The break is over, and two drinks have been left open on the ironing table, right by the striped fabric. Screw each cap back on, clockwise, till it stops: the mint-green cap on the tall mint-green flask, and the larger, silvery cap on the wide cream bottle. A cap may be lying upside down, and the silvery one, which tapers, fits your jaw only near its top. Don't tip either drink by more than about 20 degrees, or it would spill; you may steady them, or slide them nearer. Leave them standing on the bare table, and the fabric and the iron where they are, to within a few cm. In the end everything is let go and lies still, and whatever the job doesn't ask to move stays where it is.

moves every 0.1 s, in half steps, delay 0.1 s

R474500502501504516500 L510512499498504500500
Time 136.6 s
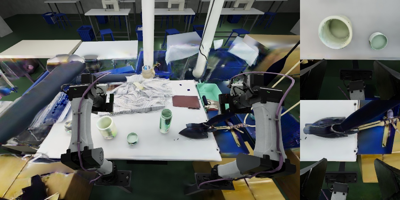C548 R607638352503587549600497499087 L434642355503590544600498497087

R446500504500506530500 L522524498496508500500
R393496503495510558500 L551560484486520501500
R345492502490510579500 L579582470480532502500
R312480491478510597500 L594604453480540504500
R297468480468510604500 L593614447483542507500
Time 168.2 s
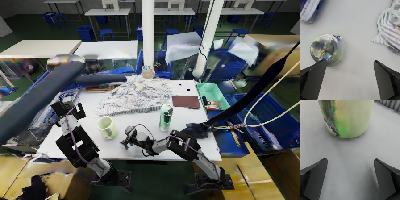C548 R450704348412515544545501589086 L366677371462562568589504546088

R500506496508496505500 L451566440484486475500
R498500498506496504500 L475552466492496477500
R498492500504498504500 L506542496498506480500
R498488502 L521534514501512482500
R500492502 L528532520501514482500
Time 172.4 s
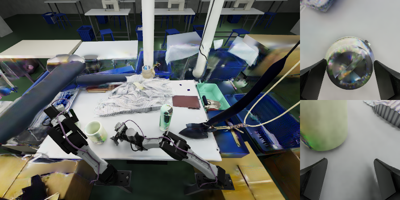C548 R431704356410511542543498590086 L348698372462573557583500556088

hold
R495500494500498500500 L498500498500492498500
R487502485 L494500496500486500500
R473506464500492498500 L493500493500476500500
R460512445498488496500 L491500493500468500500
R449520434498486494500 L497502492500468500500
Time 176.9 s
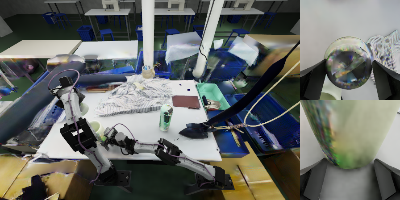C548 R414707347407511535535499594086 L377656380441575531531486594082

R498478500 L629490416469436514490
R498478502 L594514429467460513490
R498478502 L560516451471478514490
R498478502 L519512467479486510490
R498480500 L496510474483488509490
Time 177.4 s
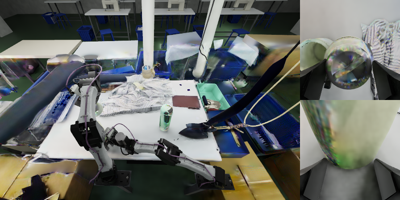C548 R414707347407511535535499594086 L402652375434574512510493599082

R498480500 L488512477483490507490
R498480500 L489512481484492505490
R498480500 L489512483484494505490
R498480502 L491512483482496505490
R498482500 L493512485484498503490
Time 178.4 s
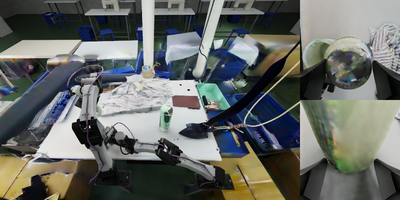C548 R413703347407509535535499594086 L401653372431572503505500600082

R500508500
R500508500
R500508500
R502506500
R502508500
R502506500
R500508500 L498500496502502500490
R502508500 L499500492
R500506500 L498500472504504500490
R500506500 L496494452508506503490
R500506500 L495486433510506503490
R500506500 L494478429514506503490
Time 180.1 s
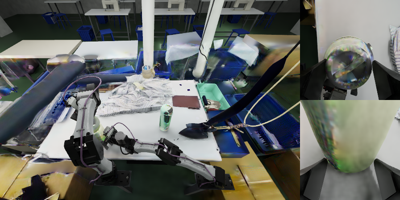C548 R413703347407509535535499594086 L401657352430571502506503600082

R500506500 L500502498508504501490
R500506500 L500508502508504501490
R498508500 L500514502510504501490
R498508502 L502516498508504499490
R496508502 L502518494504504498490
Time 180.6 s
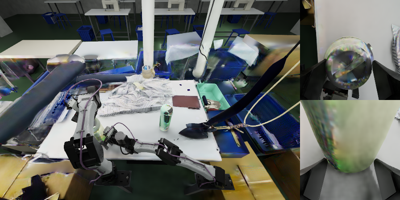C548 R413703347407509535535499594086 L401661351430571502507503600082

R494506504 L504514498504504496490
R494504504 L506512496504504496490
R494506502 L506508496502504494490
R496506502 L506508496502504494490
R496506502 L506506496502504494490
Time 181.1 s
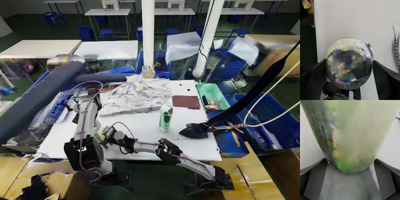C548 R413703348407511535535499594086 L401663351430571503507503600082

R496506502 L506506496502504494490
R496506502 L506506496502504494490
R496506502 L506506496500504494490
R498506502 L508506499500504494490
R500506500 L508506499500504494490
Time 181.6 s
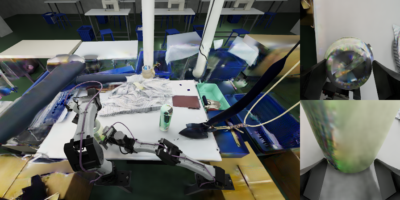C548 R412703348407510535535498594087 L401663351430571504507502600082

R500506500 L508506499
R502506500 L508506499
R502506500 L508504499
R502506500 L506504498
R502506500 L506504498
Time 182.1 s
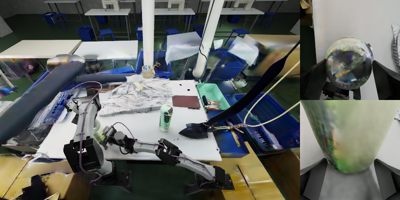C548 R412703348407509535535498594087 L401663351430571505507501600082

R502506500 L506504498
R502506500 L506504498
R502506500 L504504496
R502506500 L504504496
R502506500 L504504496
R502506500 L504504498
R502506500 L504504498
R502506500 L504504498
R502506500 L504502498
R502506500 L504502498
R500508500 L507506511496520496490
R500508500 L508510523495540494490
R498508502 L512510529494566496490
R498508502 L513508535496586500490
R498506502 L519510534496602500490
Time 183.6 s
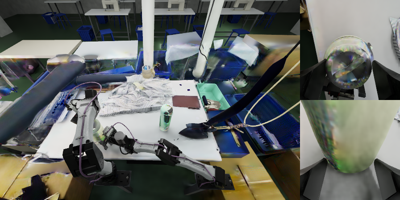C548 R412703348407508535535498594087 L401663352433573515524502597082

R498506502 L524510530494610502490
R494502496 L527514518492612501490
R491496489498496498500 L525516508492608503490
R487492483498492498500 L518514497492592505490
R486490479496490498500 L511512489491578507490
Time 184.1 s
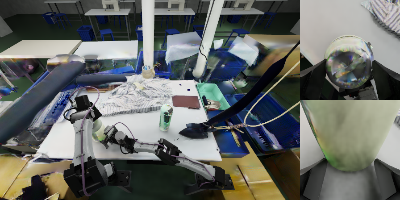C548 R413705351409508540540497592087 L404663355456572555576498564081

R486488477496490498500 L499512484491550507490
R486488477496490500500 L492510479491528507490
R486488477498490500500 L491512481491514507490
R488488477498490500500 L491512481491506507490
R488490477498490500500 L491512483492502505490
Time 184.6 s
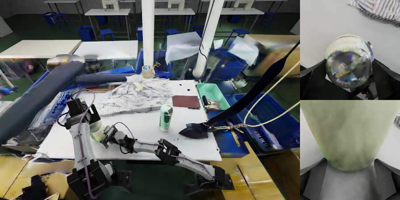C548 R413705351409509540540497592087 L405662354468571563588498547081

R490490479498490500500 L491512483492498505490
R490490479498492500500 L491512483492498505490
R492490479498492502500 L491512483492498505490
R491490481498492502500 L489512485492496503490
R493492483500494502500 L491512487492496503490
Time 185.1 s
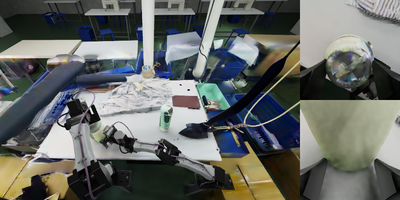C548 R412705351408510538538497592087 L404662354468571563589500545081

R493492485 L493512487492496501490
R495492488 L493512487492496501490
R495492488 L495512488492496501490
R495492488 L495512490492496501490
R495492490 L495512490494496502490
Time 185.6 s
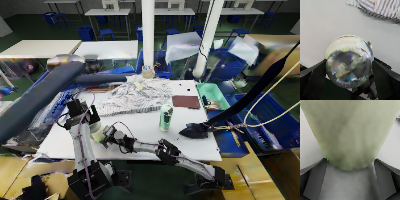C548 R412705350408510537537498593087 L404662354468571563589501545081

R497492490 L497512490494496500490
R497492492 L497512490494496500490
R497494492 L497512490494496500490
R497494492 L497512490494496500490
R497494492 L497512492494496500490
R496494494 L499512492494496500490
R498494494 L499512492494496500490
R498494498 L501510492494496498490
R500496502 L500510494496498496490
R502494506 L502510494496498496490
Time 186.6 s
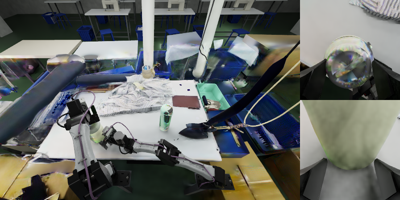C548 R411705348407510535535498594087 L403663353466571562589503546081

R503496508 L504510494
R503496508 L504510494
R503496508 L504510496
R503496508 L504510496
R504496506 L504510496
R502496506 L504510496
R504496506 L504510496
R504496506 L497510492497484492490
R502496506 L489510487497468490490
R502496506 L485510485497456490490
R503496510 L483510487497448492490
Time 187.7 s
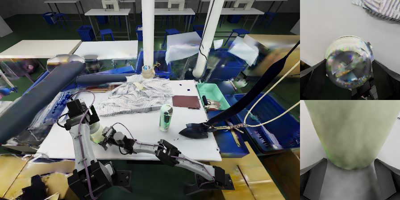C548 R411705347407509535535498594087 L402663352462571560586502551081

R507496517 L485512489496446494490
R508496523 L491512489496448494490
R508498525 L491514487496444496490
R508498525 L489516485495440494490
R508498523 L489514481496432496490
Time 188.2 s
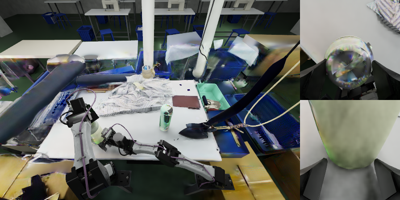C548 R410705346406509534534498594087 L399663351447571547566501575081

R508498523 L490514475496426496490
R508498521 L492514473496420498490
R505498516 L496514472494416498490
R505500514 L500512474494420500490
R505502514 L506512480494428500490
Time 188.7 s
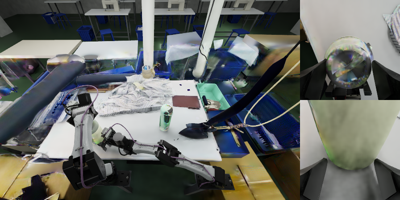C548 R410704346406509534534498594087 L398663350434572524534499594081

R505504512 L507516489494444498490
R503504508 L508516499495456494490
R502504504 L505516506496472494490
L503516512496482496490
L503516512498490496490
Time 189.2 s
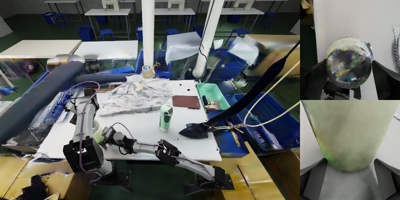C548 R411704347407509534534498594087 L399663350431572504506501600080

L501516512498494496490
L501516512
L501516512
L503516512
L503516512
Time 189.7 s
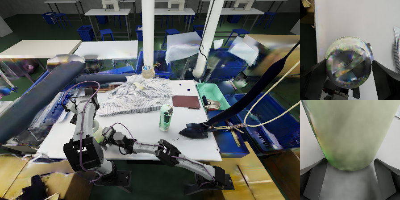C548 R411704347407509534534498594087 L399663350431572502505501600080

L501516512
L501516512
L501516512
L503516512
L503516512
L503516512
L501516512
L503514518498512496490
R498504500 L506514525498530494490
R498504498 L508514531496550494490
R496502498 L509512539498564494490
R496504500 L511512537496574494490
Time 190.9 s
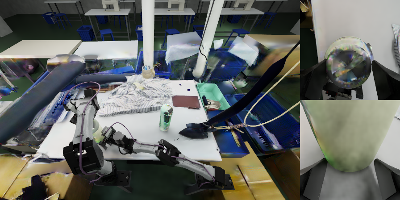C548 R411704347407510535535498594087 L399663351431571509515502599080

R498504502 L513514535497580492490
R500510502 L518514532497582492490
R500514502 L520516530495582492490
R500514502 L524518526495584494490
R500516502 L526518522495584494490
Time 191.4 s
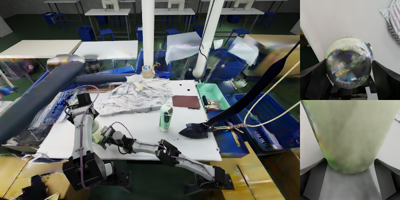C548 R410702347407510535535498594087 L400663352440572534552502585080

R500514502 L529520518495582492490
R500514502 L531522517495582492490
R500514502 L531522515497582492490
R498516500 L531522513496584494490
R498516500 L531518513496582494490
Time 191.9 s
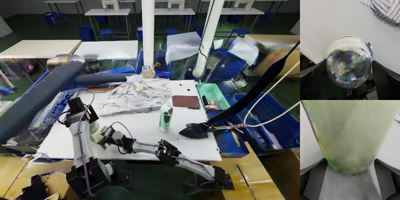C548 R410702347407509535535498594087 L401663352459573555582502558080

R500516500 L531516513498580494490
R500516498 L523512510498570496490
R500516496 L517506509500560496490
R500514496 L509502507500540498490
R500514498 L502500506500524498490
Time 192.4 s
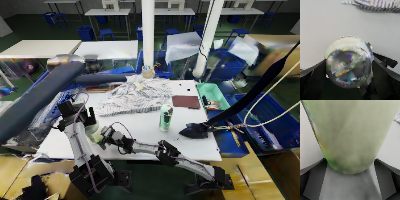C548 R410702348407508536536498593087 L401663352482572567597502525080

R500514498 L500504506498514498490
R500514498 L500506506498508496490
R500514496 L500504506498506498490
R500514496 L500506506
R500514496 L500506506
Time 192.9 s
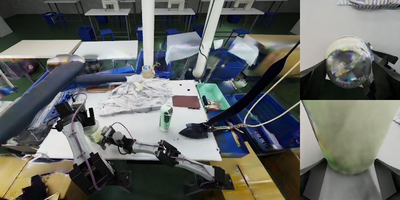C548 R410702348407507536536498593087 L401663352487572568598502517080

R500514498 L500506506
R500514498 L500506506
R500514496 L500506506
R500514496 L500506506
R500514496 L500504506
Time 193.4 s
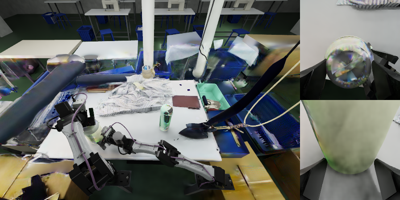C548 R410702348407507536536498593087 L401663352487572568599502517080

R502514498 L500502504
R502514496 L500502504
R502514496 L502502504
R500514496498498496500 L500506494500502496490
R500516500496498494500 L501508482500502494490
R500514500 L502510476502512494490
R498514500 L502510470502520494490
R498514502 L506510470502538494490
R500514502 L510510471500556496490
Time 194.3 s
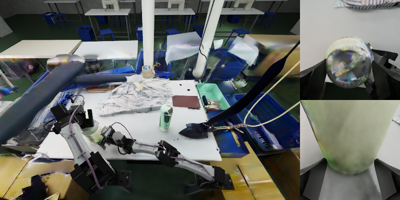C548 R409702348407507535535498594087 L401662351493569572600500509080

R500514502496500494500 L514510475496570498490
R502514502496500494500 L518508477496580502490
R502514502496500494500 L518508475496584504490
R502514502496500494500 L518510473494586504490
R502512504 L512510473494582505490
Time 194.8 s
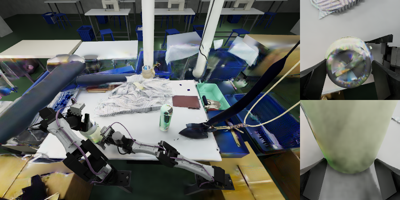C548 R409703347406507534534499594087 L401662350525567570594501465080

R500508506 L508508473495576508490
R501502508 L500508474495556510490
R499500508 L496508476493542511490
R502500506 L496508476491528511490
R502498506 L494510477489520513490
